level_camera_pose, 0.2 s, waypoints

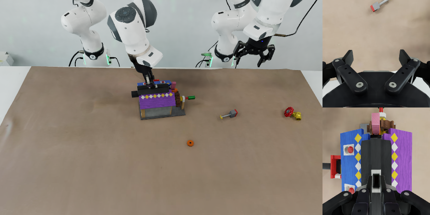R -20 682 638, 25 97 4, 14 0 -99, 16. L 391 602 694, 0 100 0, -99 0 16, 88. Camera 853, 2 80 60, 100 -3 0
R495671409525597504514500401016 L598650423500600500401500516088

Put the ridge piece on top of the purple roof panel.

R498671410525597503514500401000
